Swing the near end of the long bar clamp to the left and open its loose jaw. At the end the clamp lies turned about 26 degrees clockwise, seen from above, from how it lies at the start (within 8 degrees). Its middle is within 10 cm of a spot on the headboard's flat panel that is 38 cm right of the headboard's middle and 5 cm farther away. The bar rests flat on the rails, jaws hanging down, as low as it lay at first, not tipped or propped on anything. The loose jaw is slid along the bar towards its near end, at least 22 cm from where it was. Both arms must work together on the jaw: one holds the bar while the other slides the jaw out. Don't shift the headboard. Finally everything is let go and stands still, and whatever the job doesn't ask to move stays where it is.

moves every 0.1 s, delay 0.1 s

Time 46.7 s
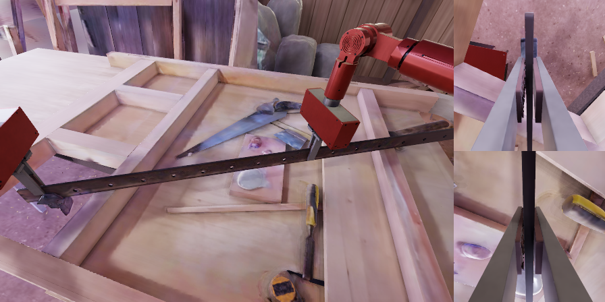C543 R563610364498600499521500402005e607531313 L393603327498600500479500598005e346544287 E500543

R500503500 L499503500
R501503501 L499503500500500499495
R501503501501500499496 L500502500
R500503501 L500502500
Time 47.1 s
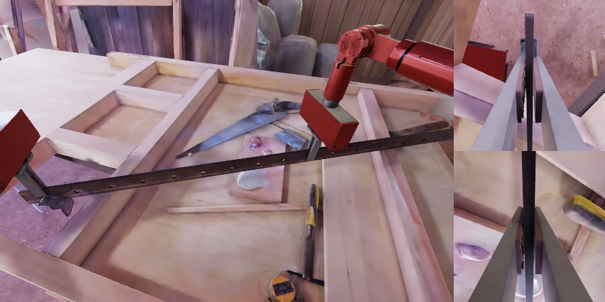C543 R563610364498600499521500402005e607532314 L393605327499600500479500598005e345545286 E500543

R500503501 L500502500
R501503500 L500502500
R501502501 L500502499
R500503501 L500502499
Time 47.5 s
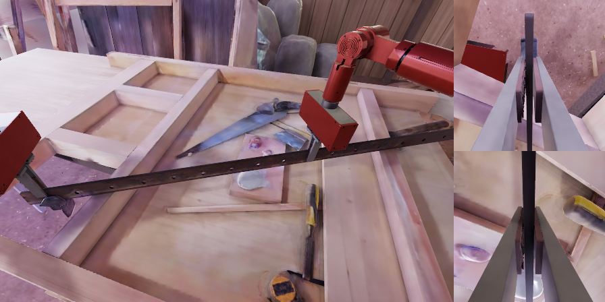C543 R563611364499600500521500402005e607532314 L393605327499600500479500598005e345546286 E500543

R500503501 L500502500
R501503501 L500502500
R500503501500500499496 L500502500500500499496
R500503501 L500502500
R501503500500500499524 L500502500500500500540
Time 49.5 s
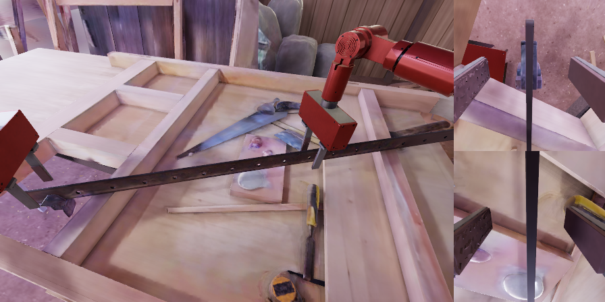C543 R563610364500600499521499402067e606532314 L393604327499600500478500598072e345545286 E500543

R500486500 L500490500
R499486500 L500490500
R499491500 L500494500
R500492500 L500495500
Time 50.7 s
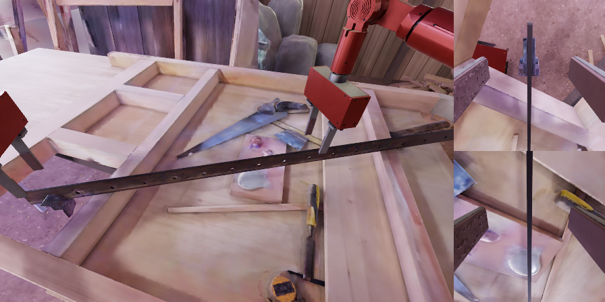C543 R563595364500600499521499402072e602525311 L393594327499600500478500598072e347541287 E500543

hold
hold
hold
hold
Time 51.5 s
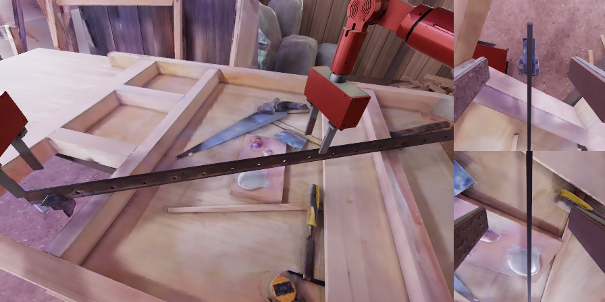C543 R563595364500600499521499402072e602525311 L393594327499600500478500598072e347541287 E500543

hold
hold
hold
hold
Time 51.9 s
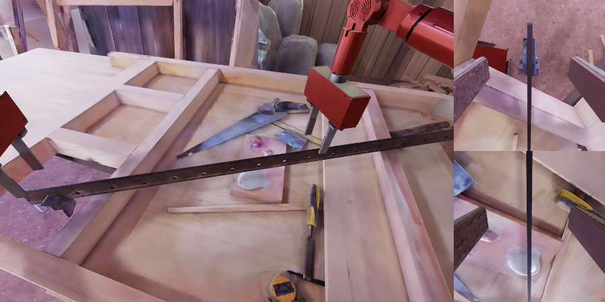C543 R563595364500600499521499402072e602525311 L393594327500600500478500598072e347541287 E500543

done
